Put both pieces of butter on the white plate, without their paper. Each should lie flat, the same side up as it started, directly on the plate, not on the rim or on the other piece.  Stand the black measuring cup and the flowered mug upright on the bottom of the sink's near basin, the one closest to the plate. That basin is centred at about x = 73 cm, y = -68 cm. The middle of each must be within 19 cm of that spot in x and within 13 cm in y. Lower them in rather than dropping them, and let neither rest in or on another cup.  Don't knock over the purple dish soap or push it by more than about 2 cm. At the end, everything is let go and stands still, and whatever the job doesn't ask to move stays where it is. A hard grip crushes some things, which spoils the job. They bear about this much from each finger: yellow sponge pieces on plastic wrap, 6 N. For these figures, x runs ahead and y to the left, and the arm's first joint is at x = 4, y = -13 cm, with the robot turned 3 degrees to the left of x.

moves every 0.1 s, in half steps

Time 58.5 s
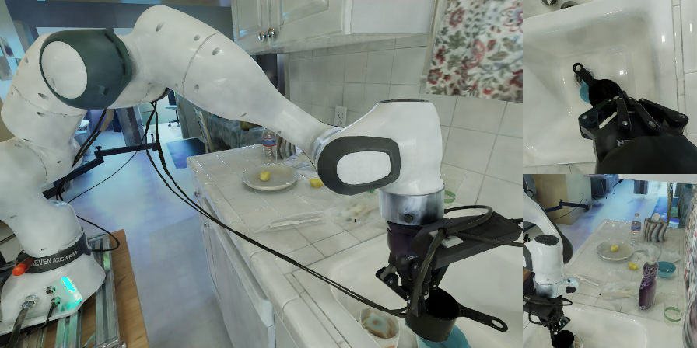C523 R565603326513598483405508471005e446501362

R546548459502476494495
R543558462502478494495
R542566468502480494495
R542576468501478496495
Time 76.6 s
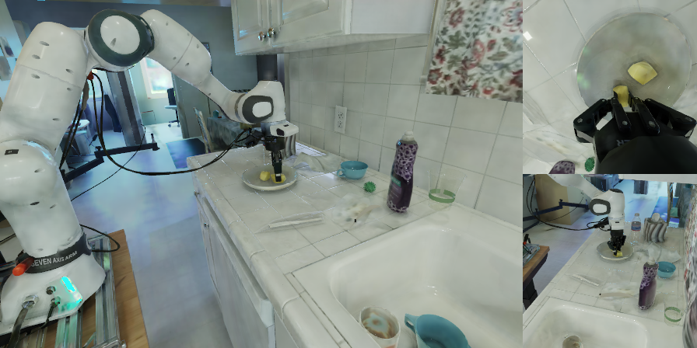C523 R514601471505600499501501600025e421485412

R501510502
R500508500
R500504500
R501502498
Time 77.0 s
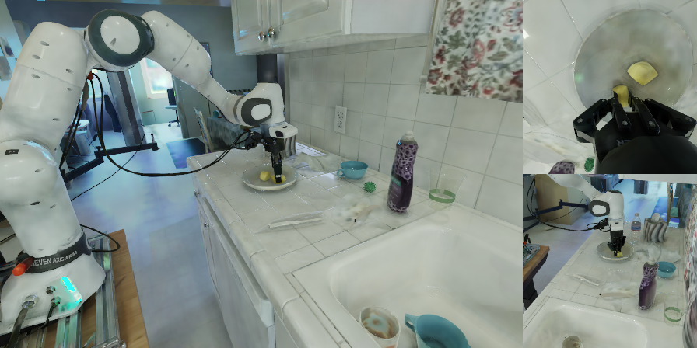C523 R515602472507600500501500600025e421485412

hold
hold
hold
hold
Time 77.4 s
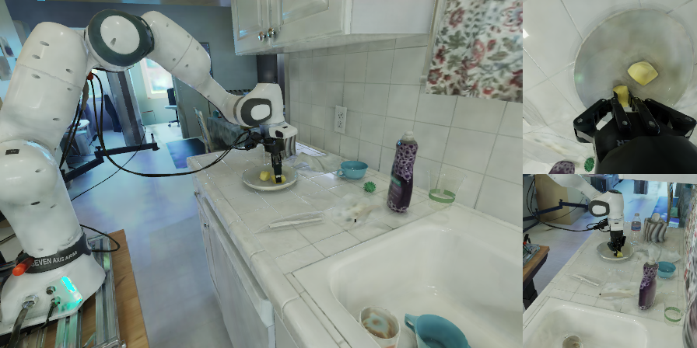C523 R515603472507600500501500600025e421485412

hold
hold
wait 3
R498498499500500500518
R498498499500500500518
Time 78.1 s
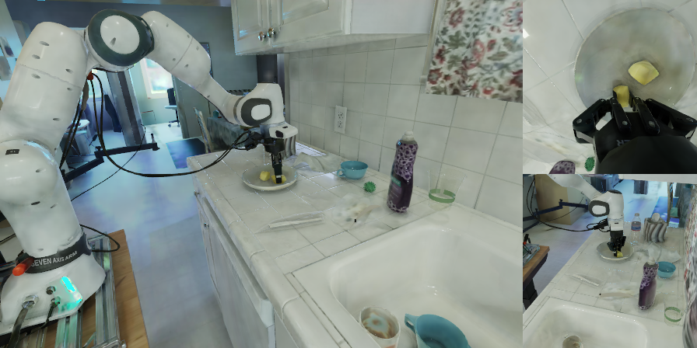C523 R515603471507600500501500600033e421485412

R498498499500500500515
R498498501500500500506
R498496501
R498496501
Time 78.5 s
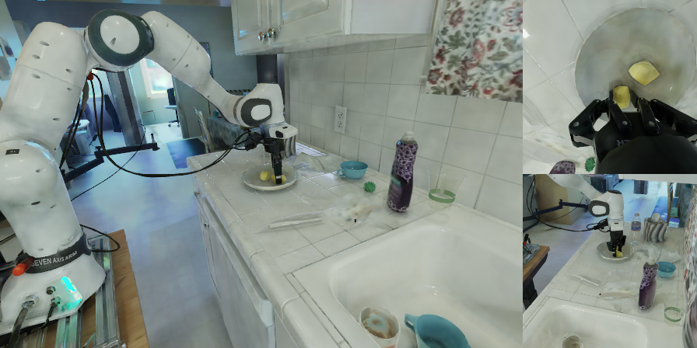C523 R515603471507600499501500600044e421485412

hold
hold
hold
hold
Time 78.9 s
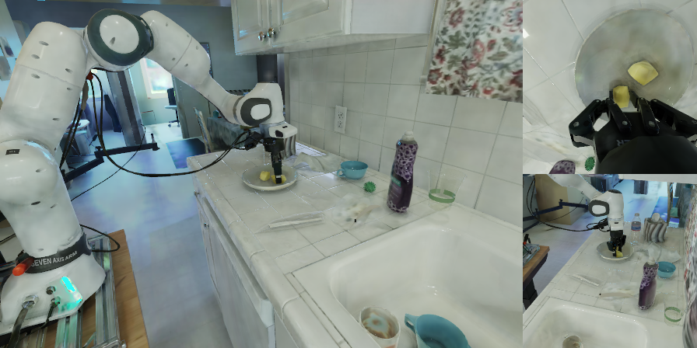C523 R515602471507600500501500600044e420484412

hold
R498478499
R498454499
R498410499
R494378498
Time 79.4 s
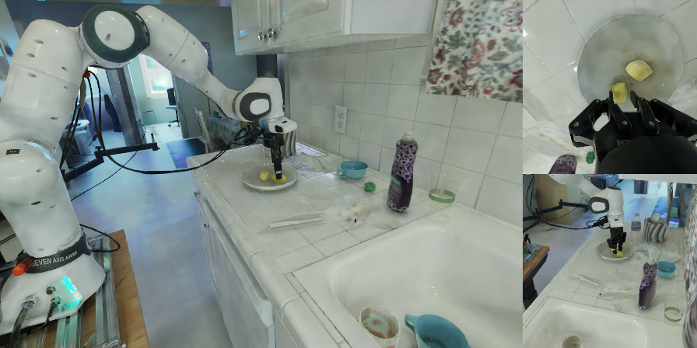C523 R515596472508600501502499600044e419482410

R493366496
R495370497
R499414496
R502456494
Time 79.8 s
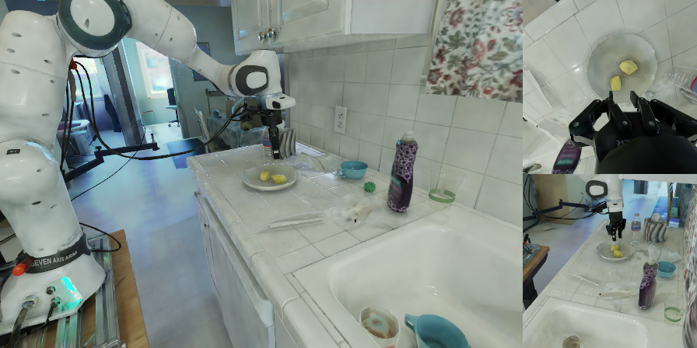C523 R513578472508600502502498600044e414477406

R505490495495500503500
R507506498493500502500
R507508498493500502500
R508508500495500503500
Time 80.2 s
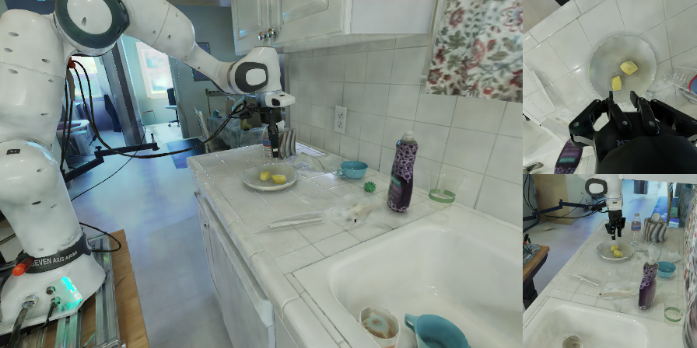C523 R513577471507600502502498600044e413476405

R510506503
R511504505
R510502503
R508500502
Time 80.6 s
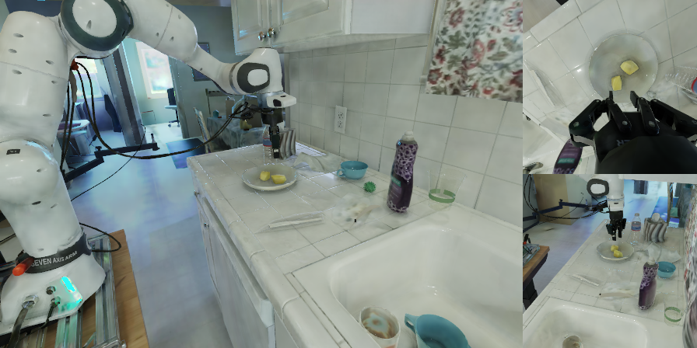C523 R514578471507600500502500600044e414477406

R504498499
hold
hold
hold
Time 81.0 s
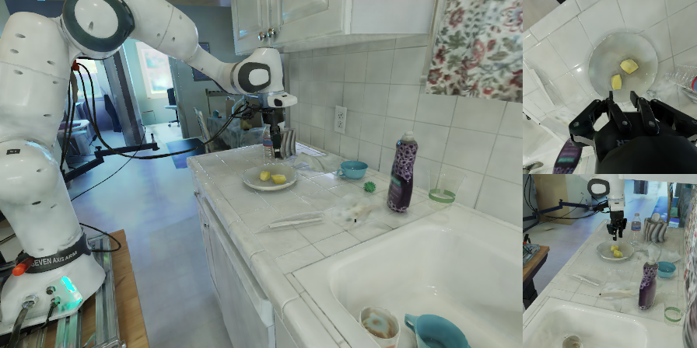C523 R514577472507600500502500600044e415478407

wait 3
R496500501
R496500501
R496500501
R496500501
R496500501
R496500501
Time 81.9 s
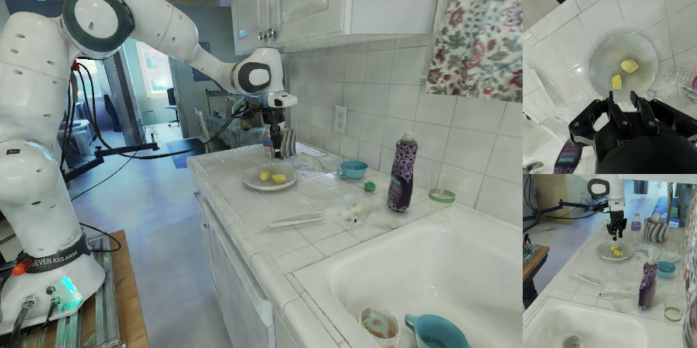C523 R514577471507600500502500600044e415478407

hold
hold
hold
hold
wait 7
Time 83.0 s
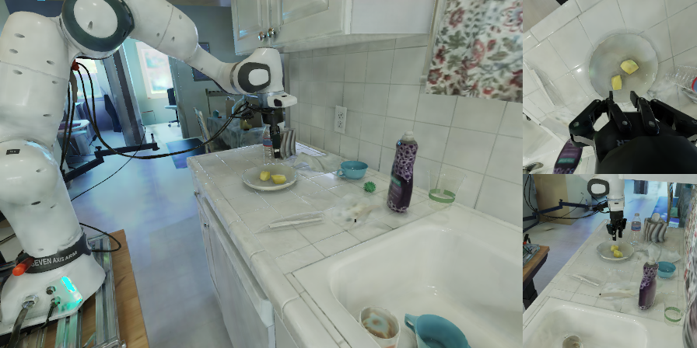C523 R514577471506600500502500600044e415477406

hold
hold
hold
hold
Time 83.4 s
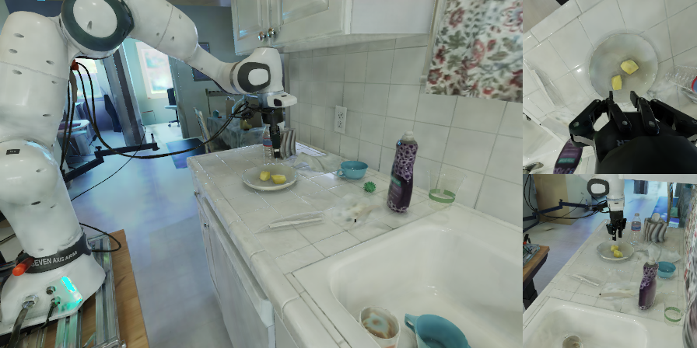C523 R514577471506600500502500600044e415477406

done
